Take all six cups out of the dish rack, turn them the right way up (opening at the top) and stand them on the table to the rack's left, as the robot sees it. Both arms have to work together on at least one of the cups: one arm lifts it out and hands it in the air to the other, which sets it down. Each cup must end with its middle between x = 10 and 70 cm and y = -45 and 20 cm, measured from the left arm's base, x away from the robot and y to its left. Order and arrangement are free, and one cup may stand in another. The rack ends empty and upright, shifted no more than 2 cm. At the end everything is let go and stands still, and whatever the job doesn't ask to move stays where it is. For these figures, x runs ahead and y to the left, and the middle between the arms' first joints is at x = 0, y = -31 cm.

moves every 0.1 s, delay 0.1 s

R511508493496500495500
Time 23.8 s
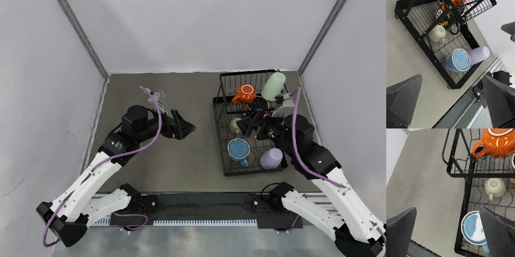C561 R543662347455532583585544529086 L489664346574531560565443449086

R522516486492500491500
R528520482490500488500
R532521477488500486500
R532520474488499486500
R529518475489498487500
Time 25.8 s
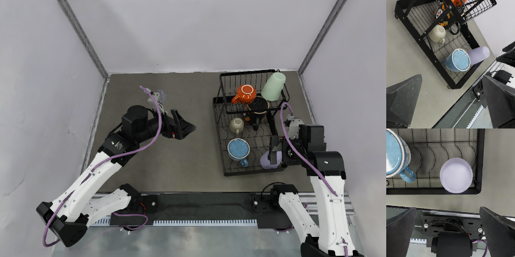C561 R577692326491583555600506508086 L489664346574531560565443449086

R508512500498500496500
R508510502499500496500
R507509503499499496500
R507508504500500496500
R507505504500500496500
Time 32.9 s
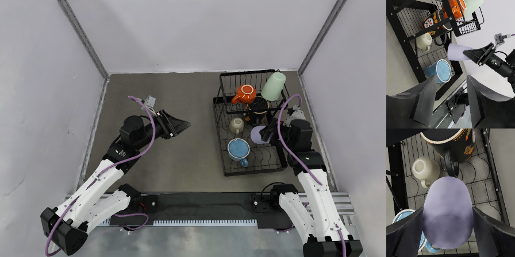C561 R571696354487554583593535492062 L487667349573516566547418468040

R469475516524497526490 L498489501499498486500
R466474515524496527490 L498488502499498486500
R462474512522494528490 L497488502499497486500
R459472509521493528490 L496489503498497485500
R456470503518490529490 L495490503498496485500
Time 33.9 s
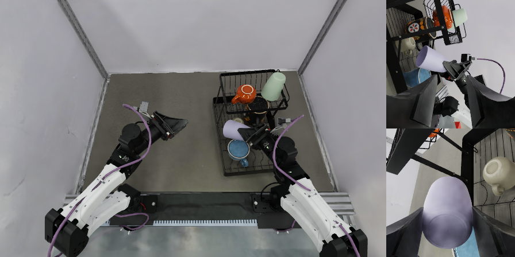C561 R544694354454517587559580516062 L486667350571503570525405479040

R469457488503485518490 L495490502500497488500
R469450489502484518490 L495490503500497488500
R467440489502482520490 L496489502500497488500
R474446492504485517490 L496490502500497490500
R475444494503485517490 L497492502500497490500
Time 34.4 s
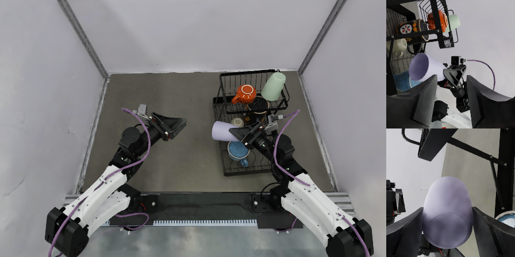C561 R533686351437512577539590518062 L485667351569498573514402484040

R475443494501485516490 L498493502499498490500
R476442494501485515490 L499495501499499491500
R476435495502485516490 L500495501499499491500
R479441495502486515490 L501495501499499491500
R481446495501486514490 L502496501499499492500
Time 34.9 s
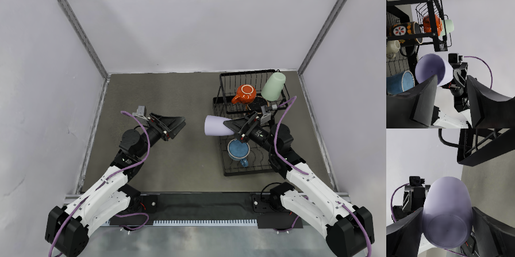C561 R526676351428508569525596515062 L484666352567494574507401486040

R483450494502487513490 L502496500499499493500
R486454494502489512490 L501494500500500493500
R488458495502490511490 L501495500500500494500
R489462495503491509490 L501494499501500494500
R490464495503492508490 L501495499501500495500
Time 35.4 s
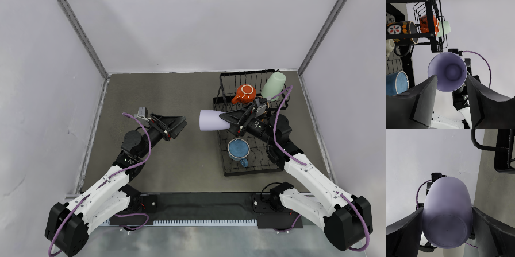C561 R520667352421504561513599510062 L485666353566492575500401489040

R492466495504493508490 L501495499501500496500
R492466495504493508490 L501495499500500496500
R493467495504493507490 L502496499500500496500
R493468495504493507490 L502497499500500496500
R495469494505494506490 L501498500
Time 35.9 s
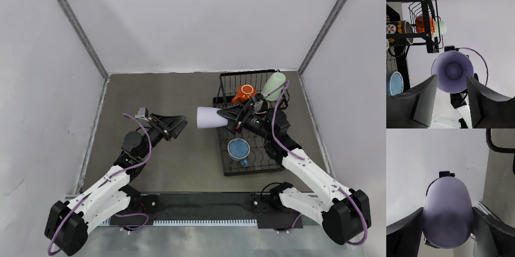C561 R517663354417503556507600505062 L485665352565489575496401490040

R497473493506495505490
R498475493507496504490
R499476494507497504490
R499476494508497504490
R499476494508497504490
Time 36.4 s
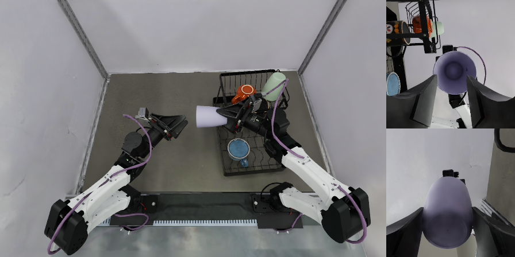C561 R516662354416502555505600503062 L486665353565488575494401489040

R499478494507497503490
R500483495506498502490
R500491496503499501490
R500497498
R501500499
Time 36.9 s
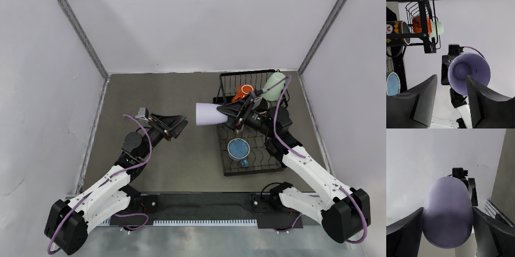C561 R516656352415496552501600510062 L486665353565488575493401489040

hold
hold
R501502500
R501503501
R500503501
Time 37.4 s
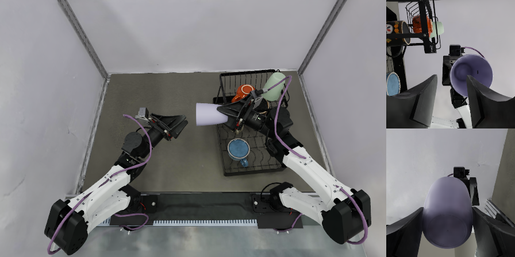C561 R516655352415495552501599511062 L486665353565488575494401489040

R500504501
R496503498499499500490 L505501496500502501500
R491503495498497500490 L510502493500504501500
R487503491498496500490 L514502490499505501500
R486504491498496500490 L515503489499506501500
R487505493497497500490 L513502489500505501500
R488507497497498500490 L511502491500504501500
R490508500497499499490 L510502493500503501500
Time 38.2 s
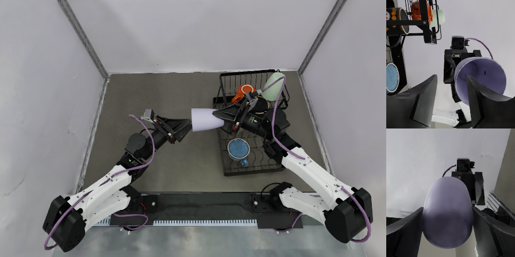C561 R512655347411495546500599511062 L490666349570489571494401491040

R491509501497499499490 L508502494500503501500
R492509502497500499490 L507502495
R493509501497499499490 L506501495500502501500
R492509500497499499490 L506501494500503501500
R493509501497499499490 L505501495
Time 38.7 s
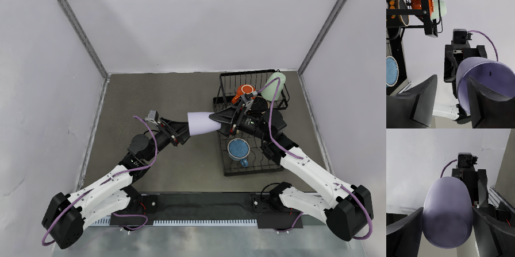C561 R509656344409496542500600509062 L494667346573490568494400493040

R494508502497500499490 L503501497
R496508504497501499490 L502501498
R498507505497501499490
R498507505497501499490
R498507505497501499490
R498506505
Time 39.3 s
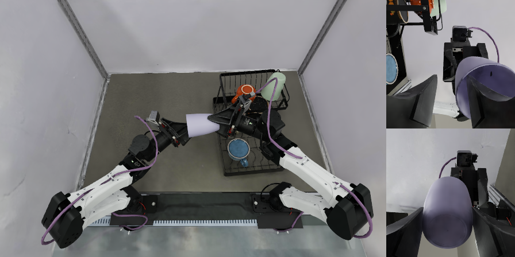C561 R507656343409497541500600509062 L495667345574491567494400493040

R499504504
R500502502
hold
hold
hold
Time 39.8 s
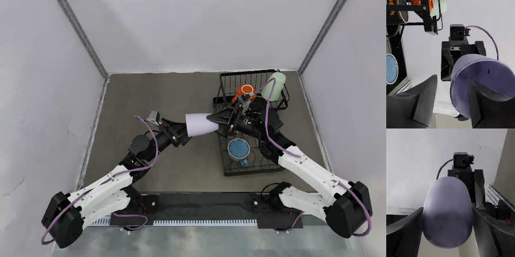C561 R507658345409498541501600507062 L495667345574491566494400492040

hold
hold
L500501500499500500460
L500500500499500500460
L500500500500500500473
L500501500500500501495
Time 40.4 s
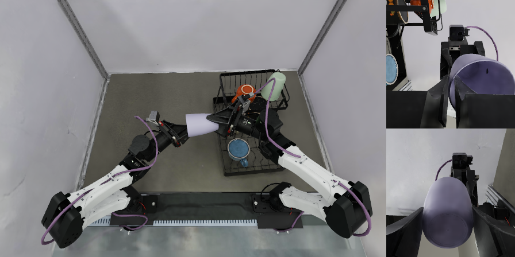C561 R507658345409499542502600506061 L495667345574490567494400493005

L500501500500500501495
L500501500500500501495
L500501501
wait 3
R500499500501500501524
R500499499501500501524
R500499500501500501523
R500501499 L501497499
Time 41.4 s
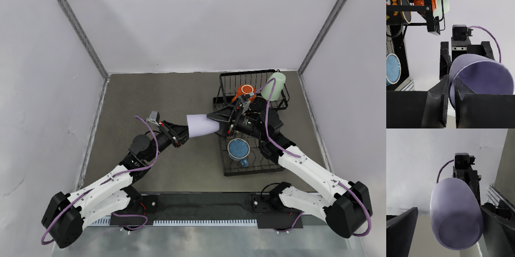C561 R507658345409498542501600506083 L495668345574492567496400493005

L501495499
L500495499
L500495500
R513506493499500498500 L489495506500500499496
R525511486497499498500 L478495513500500501496
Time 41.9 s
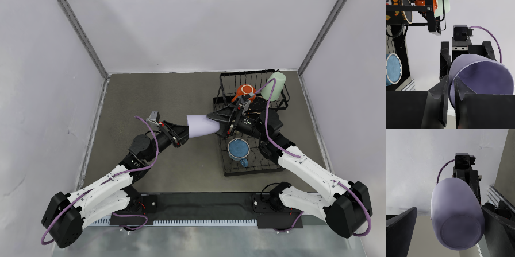C561 R507658345409498542501600507084 L495668345574493567496400493005

R536516480495499497500 L468494518501500503496
R531515483494498496500 L472492513
R524524482496497490500 L479494512501502507496
R518534481497496484500 L483496515502502512496
R515539484497497482500 L485497516502502513496
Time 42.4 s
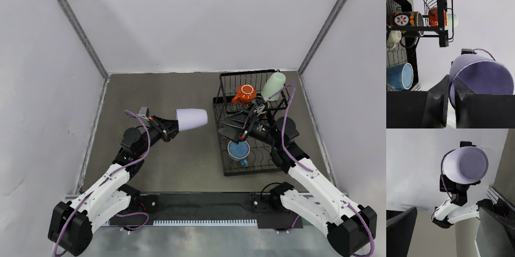C561 R518657339410496544501599510084 L484671353571499570503400497005

R513537485501499480500 L480504522500499516496
R510535486503500478500 L479512521498499518496
R507531490503500479500 L482510518499499516496
R509531490504500478500 L479511520499499517496
R510530490505500477500 L478513521499499518496
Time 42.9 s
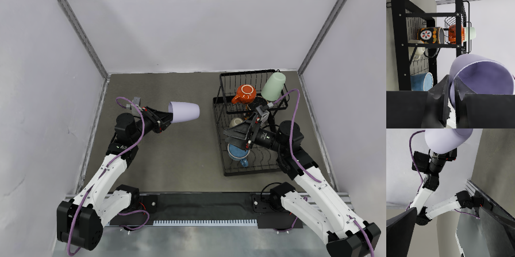C561 R523666334411510544519597516084 L475674363566515573522402500005

R509527490505500479500 L479509519499499516496
R511528489505500478500 L476510521499498517496
R513528489505500477500 L475511520499498518496
R513526491504500478500 L476508519499499517496
R515526491505500478500 L472510521498498518496
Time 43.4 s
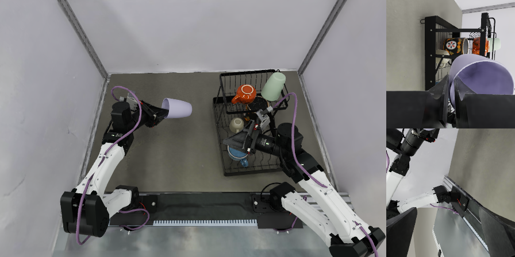C561 R525672331414523545536591523084 L467680371559530575539408506005

R516528491505500477500 L470511522498497519496
R517526491504499478500 L470510522498497518496
R519526490505499477500 L466512523498497519496
R521525490505499476500 L464512524497497520496
R519523489505498478500 L467510521498497519496
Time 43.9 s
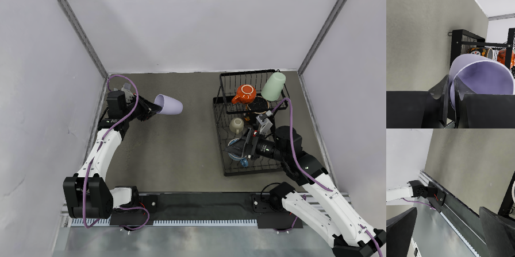C561 R529680327420538547555578531084 L456686380548547574559420513005

R521524489504498477500 L465510522497498519496
R524524490505498476500 L463511521497498520496
R523522491504498478500 L464509520497498518496
R525522491504498477500 L462510521497498519496
R527523491504498476500 L462510520496498520496
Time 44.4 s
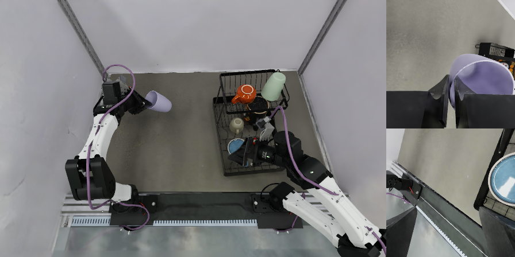C561 R534686324428549549569562538084 L443691388534561572574436519005

R526520491504497478500 L464508520496498519496
R528520491504497477500 L461508521496498520496
R530521491504497476500 L459510520495498520496
R528520491504497477500 L461508518496498519496
R530522491503496476500 L458510519495498519496
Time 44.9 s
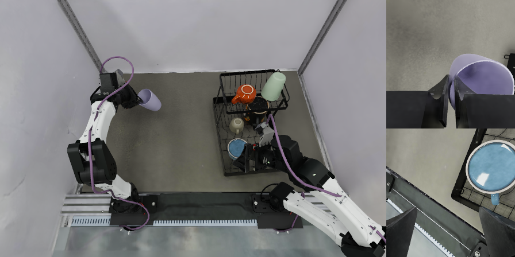C561 R541693322438560551579543544084 L431696397519571568586455523005

R532524492503497475500 L457511518495499520496
R532525493502497476500 L459508518495499519496
R533527492502496475500 L458510518495499519496
R534529493502496474500 L459510517494499519496
R534531492501496474500 L460509516495499518496
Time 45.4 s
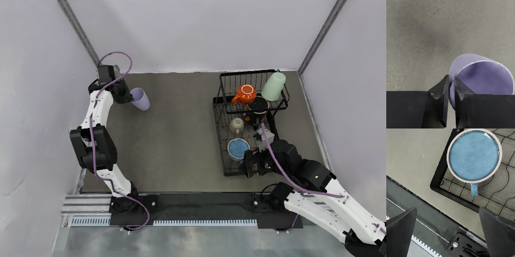C561 R547698321449567553584524549084 L418702404504578562594475525005

R529527492499497478500 L469505511496498514496
R523522497499499482500 L477508506497498510496
R518518501499499486500 L483508504499498508496
R514518502500499488500 L486509506500498506496
R512517503499499489500 L487510507501498505496
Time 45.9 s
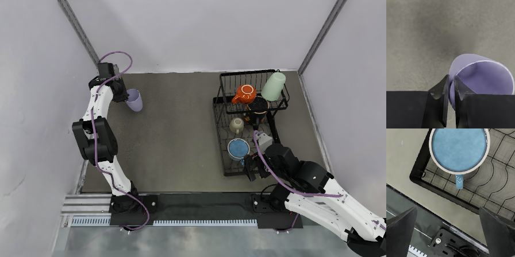C561 R552703320457572555585511552084 L410707407494582557596489526005

R510514503500499490500 L488510508501498505496
R508510504500499492500 L489509507501498504496
R508510504500500492500 L489509506501498504496
R508511504500500492500 L490509505501498503496
R508511504499500492500 L490509505501498503496
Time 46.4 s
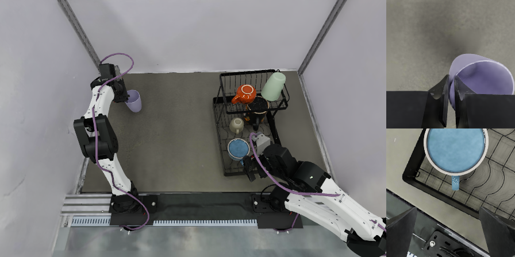C561 R552706322459573555584506554084 L408710409491582557596493525005

R508511503499500492500 L491509504501498503496
R508509502498500492500 L491508502501498502496
R508509500498500493500 L492506501501498502496
R508509499498500493500 L493505500
R508508499498501493500 L494505499
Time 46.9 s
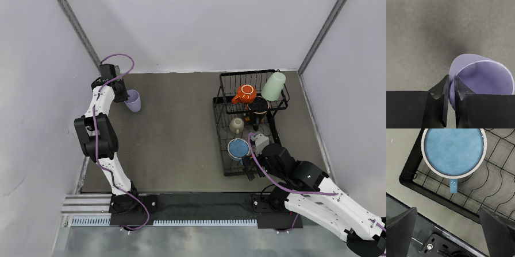C561 R552706323460573556584504554084 L407712410490581557597495525005

R508508499497501493500 L494505499
R508508498497500494500 L495504498
R507507497497500495500 L496501500
R505504496498500497500 L498499501
R504503496
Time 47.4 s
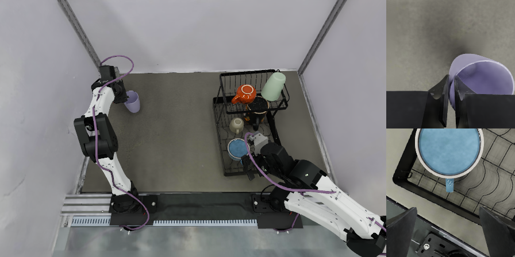C561 R554708323464575556584500554084 L405713410488581557596496527005

R502502497
R501501499
hold
hold
hold
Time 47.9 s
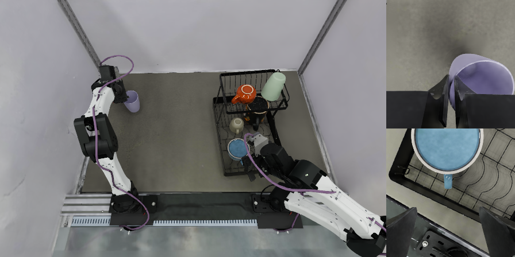C561 R555709323466576555584500554084 L405713410487581558596496527005

R495506504500499501460 L502502502499500498496
R491512509501499502460 L503505504499500496496
R488518513501499502470 L503507506500500495496
R484517517502498503500 L502508508500500495496
R484508514502498504500 L502504508501500495496
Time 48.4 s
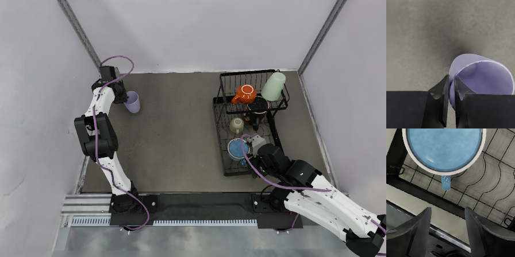C561 R555714324468578554585498553045 L405715410488582556596495527005

R483505515503497505500 L502502510501500495496
R483503514504497506500 L503499512502500496496
R484505514503498505500 L503498513503500496496
R486503511503498505500 L502495513503500496496
R487501511503498505500 L502493510503501497496
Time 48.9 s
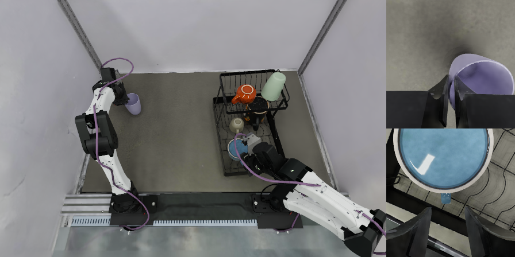C561 R552719327469578554585498553045 L405719410490583554596493528005

R489500510503498505500 L501494508502501498496
R490502510503499504500 L501496505
R490503509502498503500 L502498504501501499496
R490504509502498503500 L502499502500501499496
R491501509502498503500 L501500502
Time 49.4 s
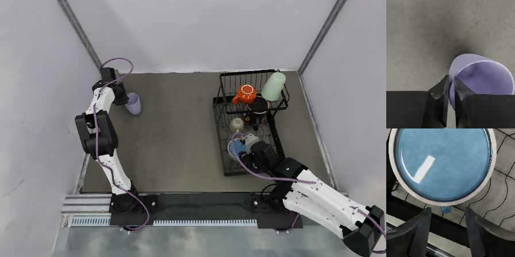C561 R551721330469577555585497552045 L405719411490583554596493529005

R491498507502499504500 L501500502
R492496506502498504500 L501500502
R492496504502498504500 L502500502
R492496504502498504500 L501500502
R492496503502498504500 L501500502
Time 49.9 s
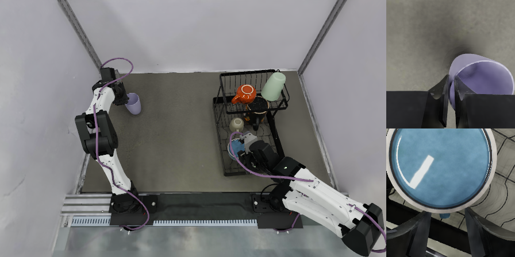C561 R551722331469577555585497552045 L405719411490583554596493529005

R493497502502498503500 L501500502
R496498501 L501499502
R498499500 L502499502
R499500500 L502499502
L501499502
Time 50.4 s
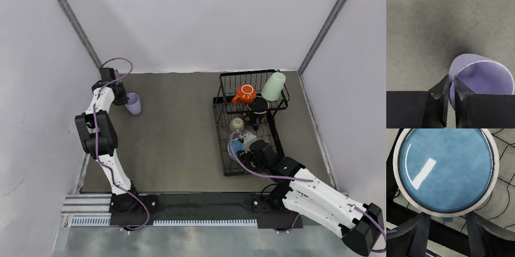C561 R549721332466576556585498553045 L405719411491583554596492528005

hold
hold
hold
hold
hold
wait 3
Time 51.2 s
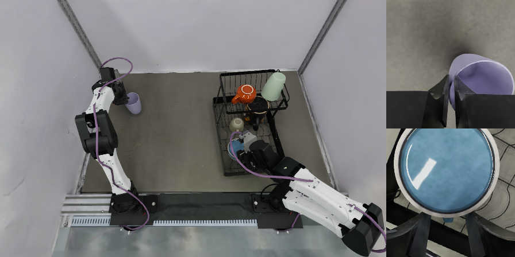C561 R549721332466575556585499553045 L405719411491583555596491528005

hold
R501500500499501500460 L500499501500500500536
R501500500499501500460 L500499503501500500536
R501500500500500500467 L500500503501500500531
R500499500500500500487 L500501502
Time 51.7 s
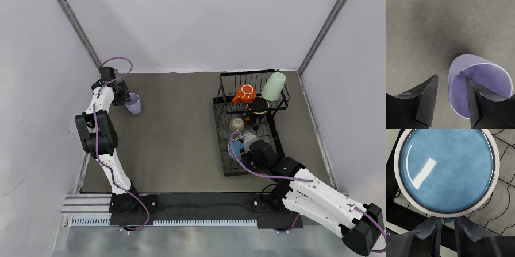C561 R549721332466575556585499553014 L405718412491583555596491528039

R500487500500500501486 L500490497499500499500
R499475501501500501486 L500477492497500499500
R498457502 L500463492497500499500
R496442504503501503490 L501455492
R485435511506500510490 L511462486499502496500
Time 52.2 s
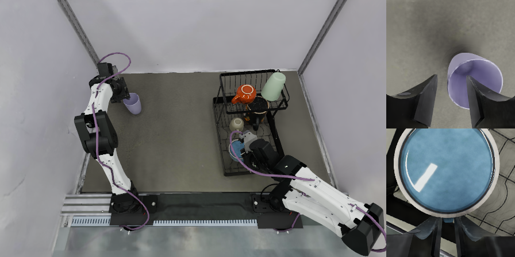C561 R550718330469579553585498553014 L405711412492583554596491528040

R475436515509500517490 L522472480499503492500
R469443515509499520490 L532481474499504489500
R473457511507500517490 L527483478500503491500
R465459512507498520490 L533477482505504490500
R456458513507497524490 L538472486509505488500
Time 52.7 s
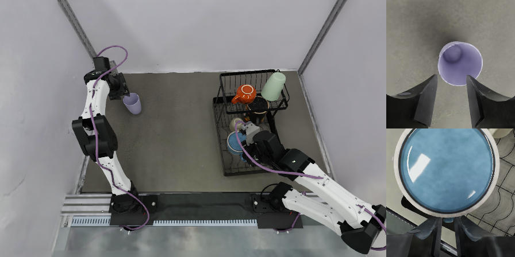C561 R546705332462574555584504554014 L410702409498583555596485525040

R450457514508496527490 L539473488510506487500
R446455515509496530490 L542469489512506486500
R445456515509495531490 L543467489513507485500
R448460514509496530490 L542472487512506486500
R451461514508495530490 L544472485511507485500
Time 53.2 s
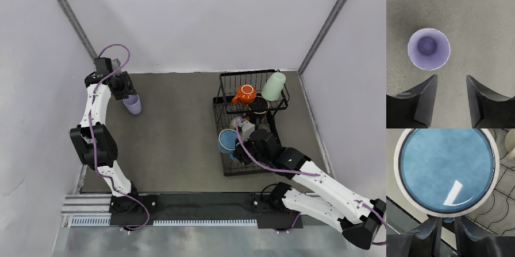C561 R534701333447566553580519557014 L422694404513577562594471517040

R452460513508495530490 L545472485511507484500
R455456513509495529490 L542474486511507485500
R457450517511496531490 L543474484511508484500
R459445519512497532490 L543472483511508484500
R463445518511497531490 L541474484510508485500
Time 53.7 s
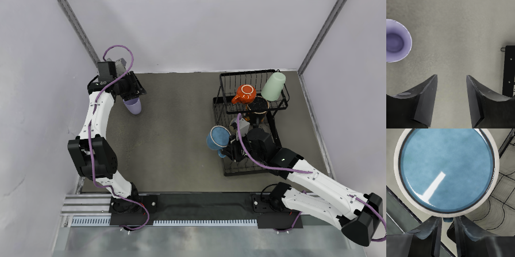C561 R524699335433554551573533560014 L436686399529568568590456506040

R465441519512497532490 L542472483511508484500
R469437521513497533490 L543472482511509484500
R472438521513498531490 L539475482510508485500
R475434521514498532490 L540472482510509484500
R476431520515498533490 L540471481511509484500
